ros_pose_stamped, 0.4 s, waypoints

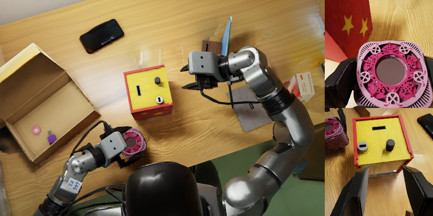R 305 -80 195, 7 78 -62, 100 -10 0, 36. L 181 74 86, 27 -80 -53, -94 -33 2, 72. Camera 97 10 942, 19 -3 -98, -15 -99 0
right_pose: {position: {x: 0.3049, y: -0.0798, z: 0.1947}, orientation: {x: -0.666, y: -0.605, z: -0.322, w: 0.293}}
right_gripper: {position: 0.0363}
left_pose: {position: {x: 0.1806, y: 0.0738, z: 0.0856}, orientation: {x: 0.715, y: -0.502, z: 0.393, w: 0.287}}
left_gripper: {position: 0.0720}

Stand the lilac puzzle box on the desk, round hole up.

right_pose: {position: {x: 0.3050, y: -0.0800, z: 0.1946}, orientation: {x: -0.666, y: -0.605, z: -0.322, w: 0.294}}
right_gripper: {position: 0.0356}
left_pose: {position: {x: 0.1672, y: 0.0425, z: 0.0675}, orientation: {x: 0.659, y: -0.575, z: 0.364, w: 0.320}}
left_gripper: {position: 0.0314}
